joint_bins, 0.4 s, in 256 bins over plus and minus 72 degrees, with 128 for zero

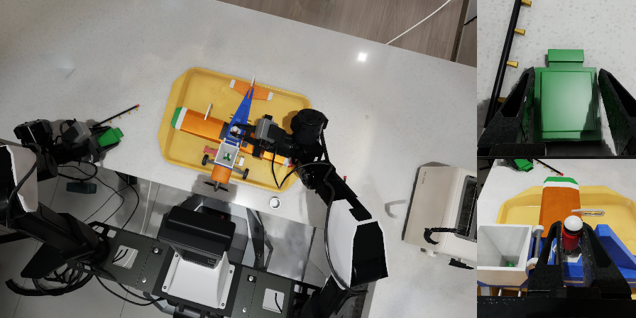R joints 29 109 -82 -10 53 -38, 397 11 133, 3 97 -23, 100 -3 -1, 15. L joints 37 91 -23 -28 -64 51, 294 367 12, 61 -53 -59, -62 -78 5, 51. Camera 275 -35 810, 8 3 -100, 29 -96 -1

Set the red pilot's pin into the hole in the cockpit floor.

128 130 130 124 128 128 28 128 128 128 128 128 128 26
